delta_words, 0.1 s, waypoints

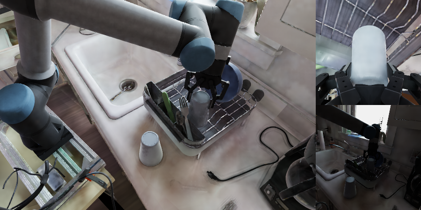R 143 504 400, -18 89 -41, 91 -1 -42, 63. Camera 683, 0 79 61, 100 0 0

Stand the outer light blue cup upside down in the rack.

R left 3 down 27 away 4 tipleft 1 close 40
